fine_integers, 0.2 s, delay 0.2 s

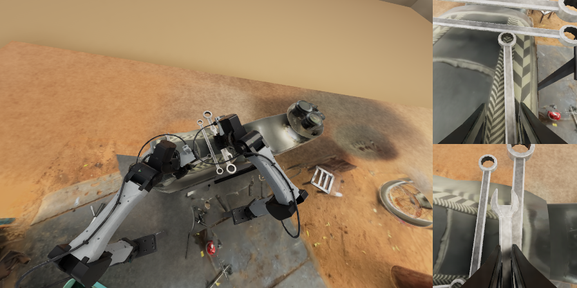R 360 -178 63, 58 12 -80, 20 -98 0, 13. L 281 -28 14, 20 -70 -69, -96 -27 -1, 35. Camera 58 -3 643, 41 -23 -88, -26 -96 13
36016,-17828,6293,-29121,-2977,-9632,1275,28064,-2830,1391,20016,-15287,8664,3474

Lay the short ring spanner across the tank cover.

36014,-17830,6277,-29127,-2975,-9623,0,27475,-2630,77,20221,-15276,8356,0
